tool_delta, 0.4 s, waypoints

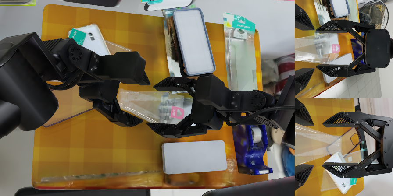R 235 802 159, -65 75 13, 20 1 98, 79. L 205 786 164, 76 64 -15, -20 0 -98, 78. Camera 903, 26 94 21, 96 -27 0

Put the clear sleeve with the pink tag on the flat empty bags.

R494501493500500500494 L512500472501500499525
